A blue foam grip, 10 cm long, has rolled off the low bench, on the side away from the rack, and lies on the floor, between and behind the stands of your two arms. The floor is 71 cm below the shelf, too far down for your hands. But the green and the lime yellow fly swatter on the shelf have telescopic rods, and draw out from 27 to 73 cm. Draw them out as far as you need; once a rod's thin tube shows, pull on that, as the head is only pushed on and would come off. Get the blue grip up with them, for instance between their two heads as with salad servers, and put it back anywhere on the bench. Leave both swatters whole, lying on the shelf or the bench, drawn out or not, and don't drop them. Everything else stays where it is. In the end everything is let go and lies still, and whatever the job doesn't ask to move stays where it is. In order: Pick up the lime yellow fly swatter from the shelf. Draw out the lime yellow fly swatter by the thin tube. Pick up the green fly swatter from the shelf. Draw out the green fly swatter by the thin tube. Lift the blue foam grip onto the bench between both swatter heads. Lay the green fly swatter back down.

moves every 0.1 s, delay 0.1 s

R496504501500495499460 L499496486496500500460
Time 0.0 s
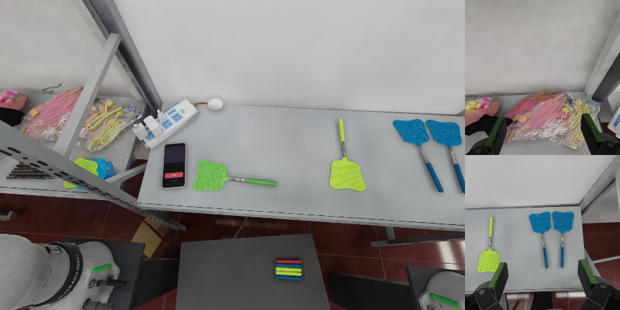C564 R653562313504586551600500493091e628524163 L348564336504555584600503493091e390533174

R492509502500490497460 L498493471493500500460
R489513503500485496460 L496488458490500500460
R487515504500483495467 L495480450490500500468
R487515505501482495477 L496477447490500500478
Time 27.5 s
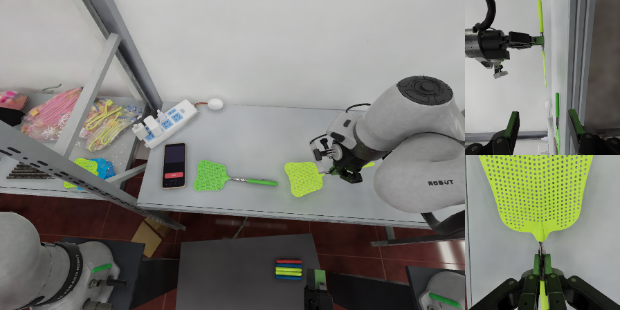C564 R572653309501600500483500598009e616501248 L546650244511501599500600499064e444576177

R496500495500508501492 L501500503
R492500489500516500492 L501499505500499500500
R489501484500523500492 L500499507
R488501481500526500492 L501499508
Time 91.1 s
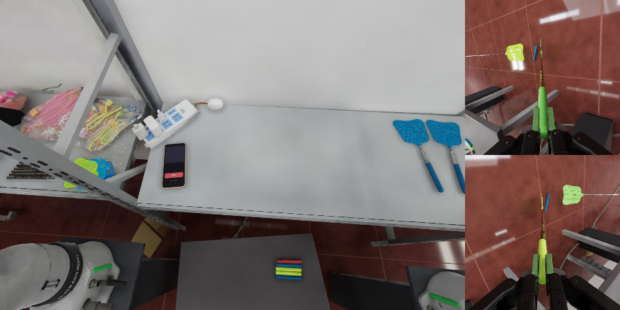C564 R576737111438578511423437513012e590583156 L381728142562578489424563513012e330574195

L499496502
L499496502
L499496502
L499496503
L500497503
L500497503
L500497503
L500497503
L500497503
L500497503
L500497503
L500498502
hold
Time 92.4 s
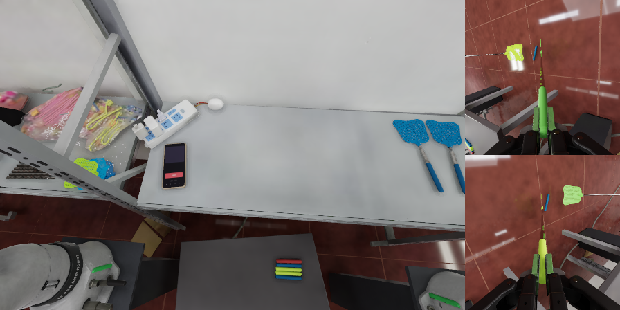C564 R576737111438578511424437513012e590583156 L381728143562578489424563513012e330573195

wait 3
R494506500 L509507498501499500490
R489513500 L517513496
R485520499 L526520493501498500490
R484526499 L532527491501498500490
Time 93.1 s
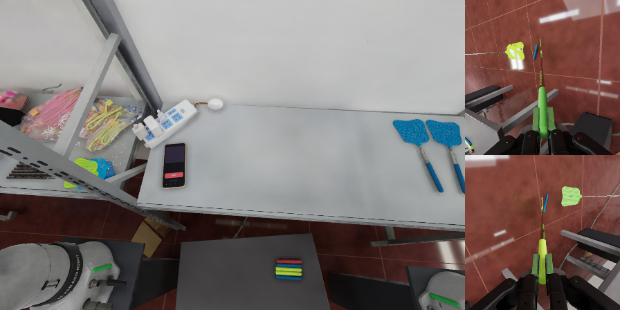C564 R573738111437577511425436514012e590584156 L383728143562578490423563512012e331574194

R485531498 L535532489501498500490
R487532498501498498490 L533535487
R491526497500498497490 L523530487
R494522498500498497490 L514526489
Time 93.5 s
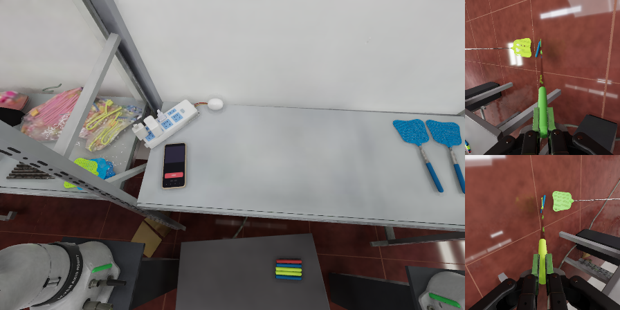C564 R569743111436576511425435513012e590589156 L393733142563578493423563508012e334579190

R496518498500499497490 L508522490
R497516498500499497490 L505519491
R496516499500499497490 L506519492
R496516500500499497490 L508519492
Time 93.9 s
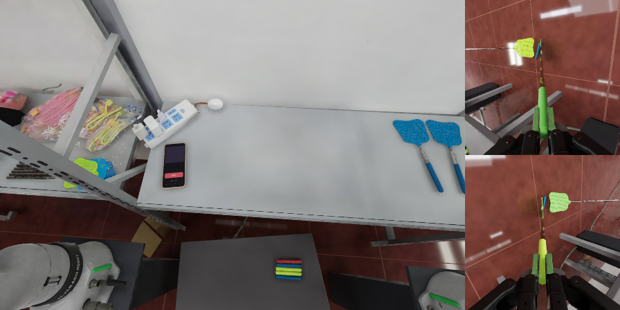C564 R567746111436576511425435513012e590592157 L394736141563578493423563509012e336582188

R496516500500499497490 L509520492
R496516501500499497490 L509520492
R496517501500499497490 L509520492
R496517501500499497490 L509520492
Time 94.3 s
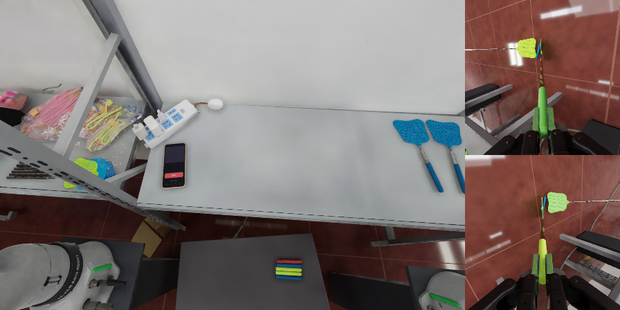C564 R565748111436576511425435513012e590594157 L396738141563577493423563509012e336584188

R496517501500499497490 L509520492
R495518502500499496490 L509520493
R494518503500499496490 L510521493
R496517503500499496490 L509520493
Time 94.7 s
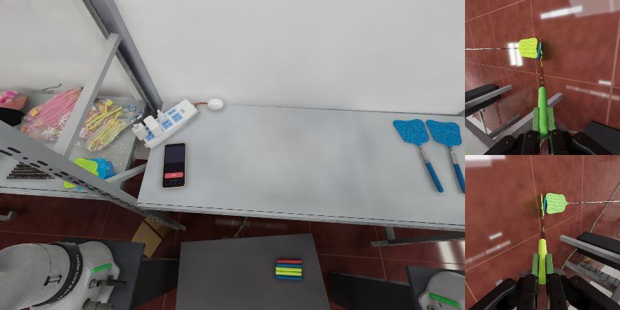C564 R564750110436576511425435513012e590596158 L397739140563577493423563509012e337586187

R495517504500499497490 L510521493
R495517504500500497490 L511522493
R496516505500500497490 L510520493
R497515505501500497490 L509519494
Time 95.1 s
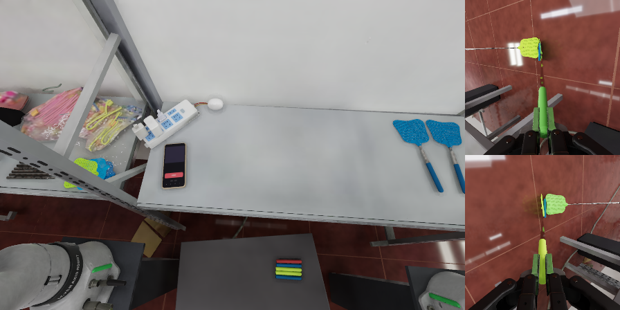C564 R562751111435575510426434513012e590598158 L399741140563577493423563509012e338587187

R499513504501499496490 L507517494
R501511503500499496490 L506516495
R501510503500500496490 L505516495
R501510503500500496490 L505515495
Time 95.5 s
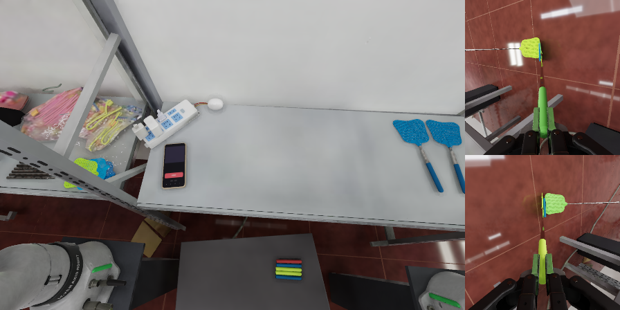C564 R562752111435575511426434512012e590599159 L399741140563577493423563509012e338589186

R501510503500500496490 L506515495
R501510503500500496490 L506515495
R501510503500500496490 L506515495
R501510503500500496490 L506515495
R501510503500500496490 L505515495
R500508503 L505514495
R501506503 L503512496
R501505502 L501508496
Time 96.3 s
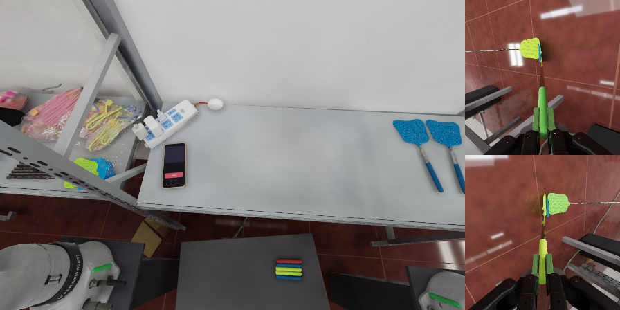C564 R562754111437577510424436512012e590600159 L400743139563577493423563510012e339590186

R502504502 L500506496
R502503502 L499505497
R502503501 L499504497
R502503501 L499504497
R502502501 L499504497
R502502501 L499504497
R502502501 L500504497
R502502501 L500504497
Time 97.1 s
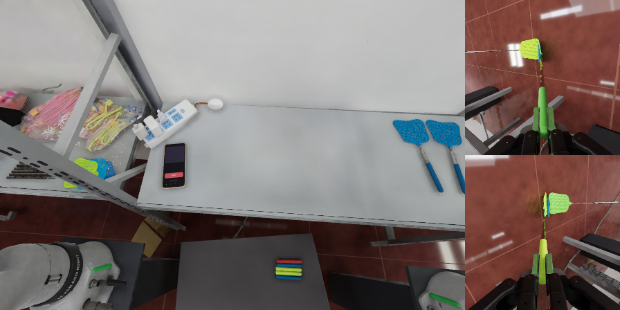C564 R562754111437577510424436512012e589600159 L400744139563577492423563511012e339591186

R502502501 L500503498
R502502501 L500503499
R501502501 L499502499
R501501501 L499502499
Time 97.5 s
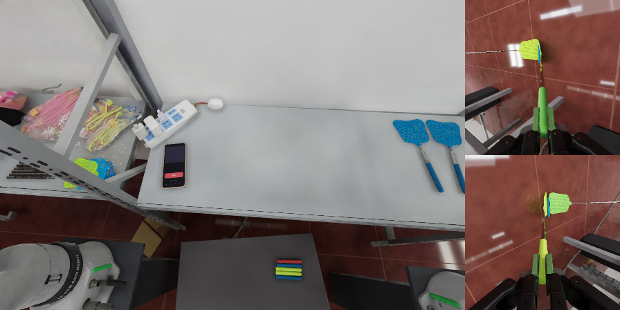C564 R562754111438578510423437512012e589600159 L400745138563577492423563511012e340592186

L499502499
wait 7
R496496501 L505496500
R491492502 L509492500
R487488502 L514488499
R483484503 L518484500
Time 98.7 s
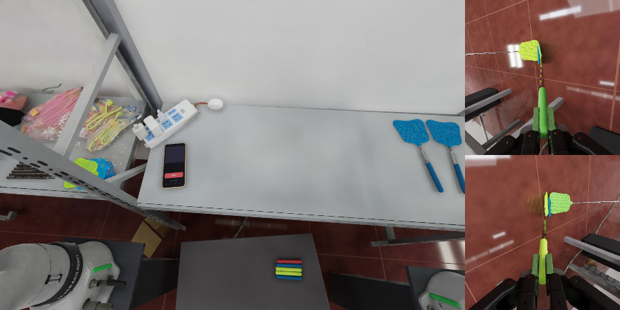C564 R561754112438578510423438512012e588600160 L401745137562578492423563511012e340592185

R481481503 L520481501
R480478503 L521478502
R480475504 L522474503
R481473504e495471495 L522471504
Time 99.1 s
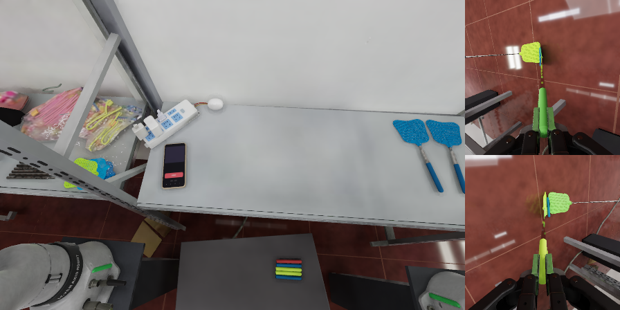C564 R557752112440579511422439513012e586598161 L406743136561579491422562511012e342591184

R482471504501499503490e497469494 L522468505
R481470505501499503490 L522466505501498498490
R481468505501499503490 L526463506502498498490
R481468506501500503490 L529460507502498498490
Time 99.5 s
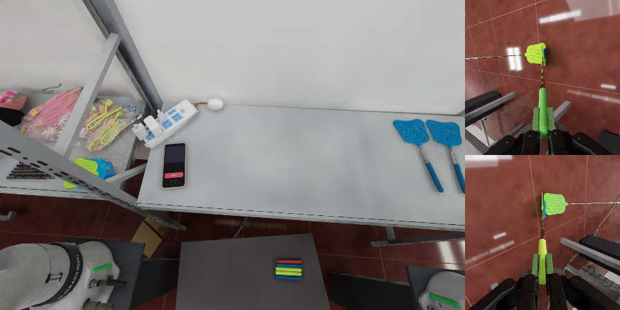C564 R553749112440579509422439513012e584594162 L412738134561578490422562510012e343589182

R484460506501500503490 L524453509502498498490
R487451505501500503490 L515448511502498499490
R490444504502500503490 L507444513503498500490
R492438505502500503490 L502441514503498500490
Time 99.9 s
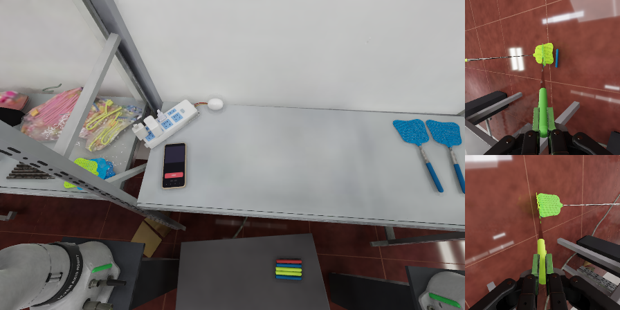C564 R550742112440580509421440513012e581587162 L418729132562578489423562510012e344583181

R493436506502501503490 L502440516503498500490
R494435507502501502490 L502440517503498500490
R494436508 L503440519503498500490
R494436509 L502441520503498499490
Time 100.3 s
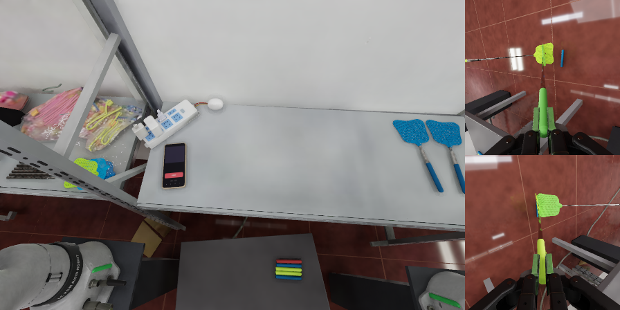C564 R549730112441580508421440513012e580576163 L419716130561579490422562510012e344571181

R495449509502501502490 L501454521503499499490
R496461510502501503490 L500467522503499499490
R498473510502501503490 L500479522504499499490
R498480508502501503490 L500486522504499499490
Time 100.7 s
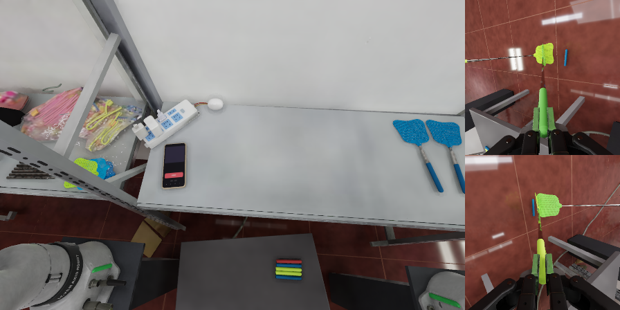C564 R548721112441580508421440513012e579567164 L419708131560579490421561510012e344563182

R498483506502501503490 L500489520503499498490
R498483504502501503490 L499489518503499499490
R497483504502501503490 L499489517503499499490
R497483504502501503490 L499489517503499499490
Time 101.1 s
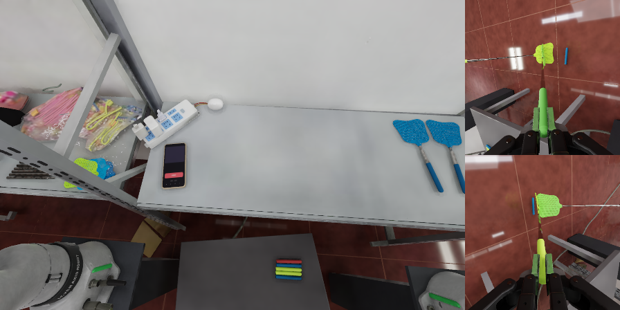C564 R548721113441580508420441512012e579567165 L420708131560579490421561510012e344562182

R497483503502502503490 L499489517503499499490
R497483503502502503490 L499489517503498499490
R497483503502502503490 L499489517502498499490
R497483503502501503490 L498489515
R497483503501501503490 L498490513
R497484503501501504490 L498491512
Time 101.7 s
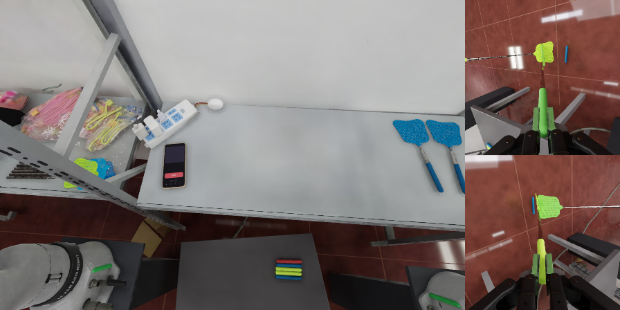C564 R548721113441581509420441512012e579566165 L420707133560579491421561510012e344562182

R497485503501501503490 L498492511
R497486503501501503490 L499492511
R497487503501501503490 L499492510
R497488503501501503490 L499493508
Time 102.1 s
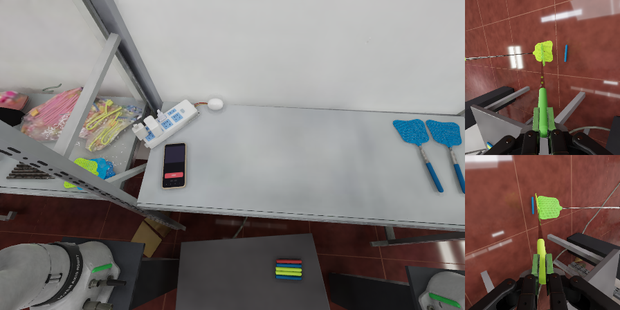C564 R548720113441580509420441512012e579565165 L419707134560579491421561511011e344561182

R498488503501501503490 L500494508
R498489503501501503490 L500494507
R497490502501501503490 L500494507
R497491502501501503490 L500494506
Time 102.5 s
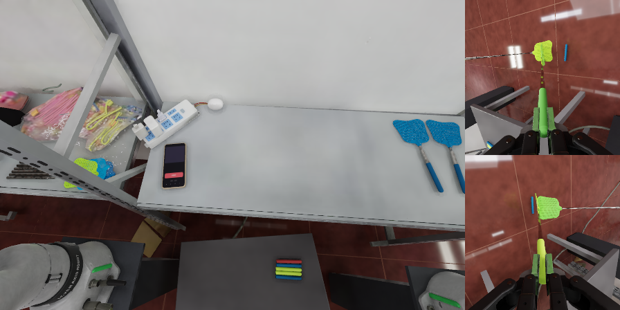C564 R548719113441580509420441512012e579565165 L419706134560579491421561511011e344560182

R497491502501501503490 L500494506
R497491502501501503490 L500494506
R497491502501501503490 L500494506
R497491502501501503490 L500494506
R497491502501501503490 L500495506
R497492501501500503490 L500496505
R497493500501500503490 L501497503
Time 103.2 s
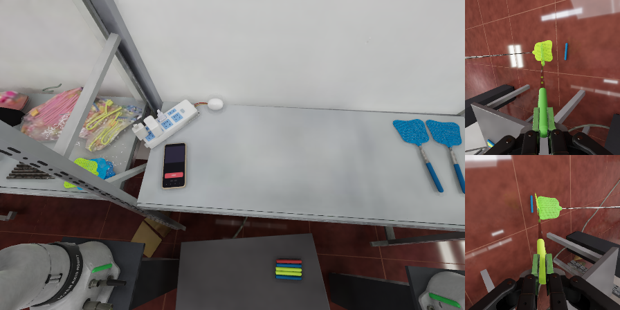C564 R548718114441580510421440513012e579564165 L419705135561579492421561510011e344559183

R497495499 L502499502
R497497499 L503500502
R496497499 L503501501
R496497499 L503501501
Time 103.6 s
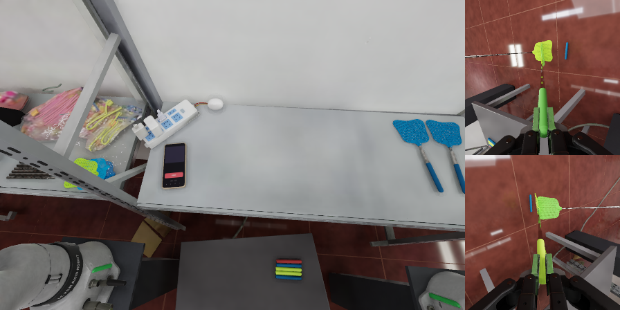C564 R548717114441580510421440512012e579563164 L419705135561579492422561510011e344558183

R496497499 L503501501
R496498499 L503501501
R496498499 L503501501
R496498499 L503501501
R496498499 L503501501
R496498499 L502501501
R496498499 L502501500
R495498499 L502501500
R496498499 L502501500
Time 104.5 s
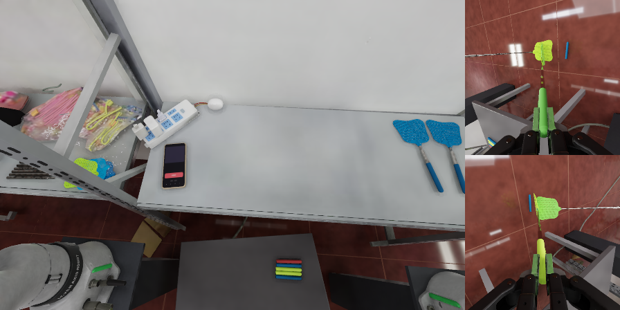C564 R548717114440579510422439512012e580563164 L419705136561579493422562510011e343559183

R496498500 L502501500
R496499500 L502501500
R496499500
R497499500
R497499499
R497499499
R503506501 L490509499
R509512503499499501490 L478517498500499499490
R515520505499498501490 L466525498
R521527506499497501490 L456531496500498499490
R526532506499497500490 L453534494
R530538506498497499490 L452536492499498500490
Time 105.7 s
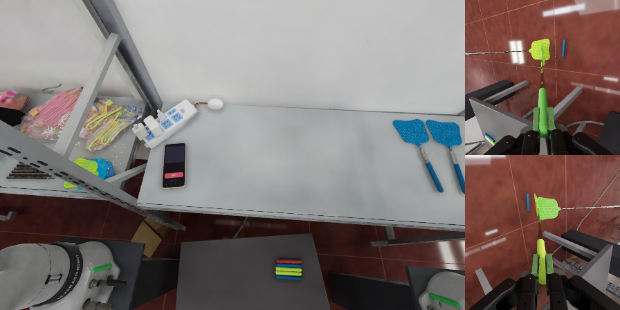C564 R551719116437577510424436510012e582565162 L411710137563578495423563509011e342561184

R534541506498497498490 L451537491499498500490
R535544506498497497490 L451537491498497501490
R527537504498497497490 L462529491
R525535502498498497490 L464528491
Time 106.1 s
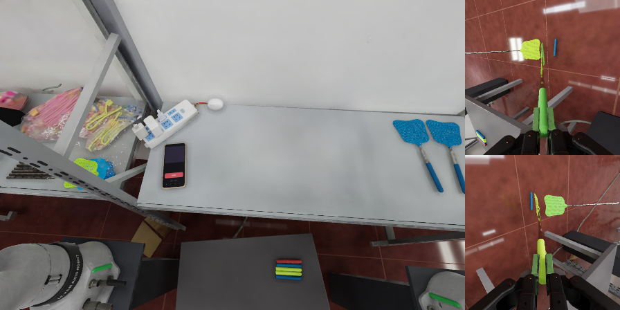C564 R558726119435576509424435507012e585569159 L399718137563577496423563507011e339566186

R523533501497498497490 L465526492499498501490e489524508
R523533500497498496490 L464525492e489524508
R523532500498498496490 L464524493
R521530500498499496490 L468522494500500501490
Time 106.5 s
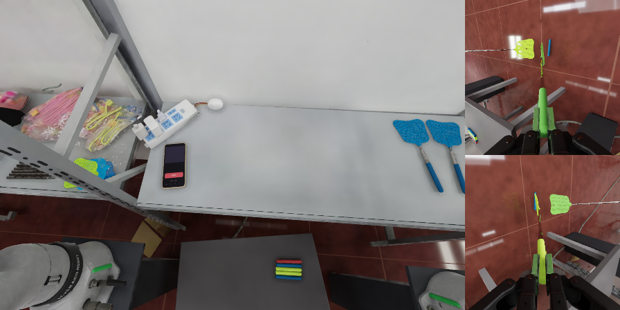C564 R562731120435576508425434506012e586573158 L392723136564577497423564504011e337570187

R519528500498499496490e495525503 L473519494
R518526499497499496490e493524504 L476517494
R518525499497499496490 L478515494
R518525499498500495490 L479514494
